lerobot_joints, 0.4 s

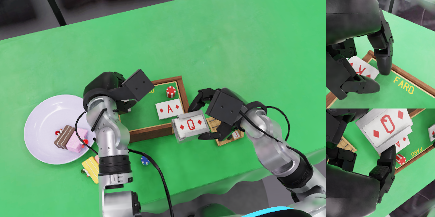R joints -9 -37 15 -43 -10 63 18, 261 -91 167, 2 71 -71, 100 -4 -1, 53, tips 12 48 133, 11 111 128, -32 41 64. L joints -41 0 0 26 61 25 -30, 393 32 122, -8 -48 -87, -99 12 2, 16, tips 6 -73 121, 6 -97 129, -39 -44 57. Camera 72 59 771, 38 -13 -92, -34 -94 0
{"right_j1.pos": -8.7, "right_j2.pos": -36.9, "right_j3.pos": 14.9, "right_j4.pos": -42.9, "right_j5.pos": -9.5, "right_j6.pos": 63.2, "right_j7.pos": 18.1, "right_grip.pos": 55, "right_thumb_x.pos": 11.9, "right_thumb_y.pos": 47.7, "right_thumb_z.pos": 133.4, "right_index_x.pos": 10.7, "right_index_y.pos": 111.1, "right_index_z.pos": 128.4, "right_middle_x.pos": -31.8, "right_middle_y.pos": 41.4, "right_middle_z.pos": 64.0, "left_j1.pos": -41.3, "left_j2.pos": 0.4, "left_j3.pos": -0.3, "left_j4.pos": 26.4, "left_j5.pos": 61.4, "left_j6.pos": 24.7, "left_j7.pos": -30.0, "left_grip.pos": 17, "left_thumb_x.pos": 6.0, "left_thumb_y.pos": -73.3, "left_thumb_z.pos": 121.0, "left_index_x.pos": 5.8, "left_index_y.pos": -97.2, "left_index_z.pos": 129.1, "left_middle_x.pos": -39.0, "left_middle_y.pos": -43.6, "left_middle_z.pos": 56.8}

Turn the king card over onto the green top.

{"right_j1.pos": -8.7, "right_j2.pos": -36.9, "right_j3.pos": 14.9, "right_j4.pos": -42.9, "right_j5.pos": -9.5, "right_j6.pos": 63.2, "right_j7.pos": 18.1, "right_grip.pos": 37, "right_thumb_x.pos": 11.9, "right_thumb_y.pos": 47.7, "right_thumb_z.pos": 133.4, "right_index_x.pos": 10.6, "right_index_y.pos": 111.3, "right_index_z.pos": 128.4, "right_middle_x.pos": -31.8, "right_middle_y.pos": 41.4, "right_middle_z.pos": 64.0, "left_j1.pos": -41.4, "left_j2.pos": -1.1, "left_j3.pos": -2.4, "left_j4.pos": 26.8, "left_j5.pos": 64.1, "left_j6.pos": 27.0, "left_j7.pos": -29.0, "left_grip.pos": 13, "left_thumb_x.pos": 5.9, "left_thumb_y.pos": -72.5, "left_thumb_z.pos": 121.2, "left_index_x.pos": 5.6, "left_index_y.pos": -98.1, "left_index_z.pos": 129.4, "left_middle_x.pos": -39.0, "left_middle_y.pos": -43.6, "left_middle_z.pos": 56.8}
